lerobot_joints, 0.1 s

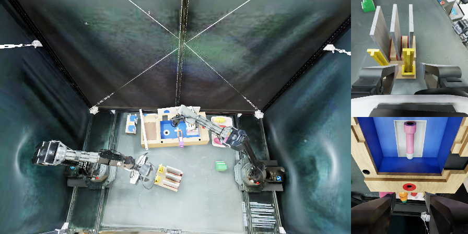R joints -33 37 -34 -16 110 -40, 284 -131 141, 2 -49 -87, 100 9 -3, 40. L joints 1 -26 52 -33 23 44, -38 136 146, -22 -67 -71, -95 30 1, 38. Camera -198 29 1249, 43 -2 -90, 2 -100 3
{"right_j1.pos": -33.1, "right_j2.pos": 37.2, "right_j3.pos": -34.1, "right_j4.pos": -15.8, "right_j5.pos": 109.8, "right_j6.pos": -40.2, "right_grip.pos": 62, "left_j1.pos": 1.1, "left_j2.pos": -25.6, "left_j3.pos": 52.2, "left_j4.pos": -33.2, "left_j5.pos": 23.3, "left_j6.pos": 43.8, "left_grip.pos": 58}

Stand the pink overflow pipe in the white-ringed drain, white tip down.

{"right_j1.pos": -31.4, "right_j2.pos": 41.9, "right_j3.pos": -39.8, "right_j4.pos": -15.6, "right_j5.pos": 109.4, "right_j6.pos": -38.3, "right_grip.pos": 62, "left_j1.pos": 1.1, "left_j2.pos": -25.6, "left_j3.pos": 52.2, "left_j4.pos": -33.2, "left_j5.pos": 23.3, "left_j6.pos": 43.8, "left_grip.pos": 59}
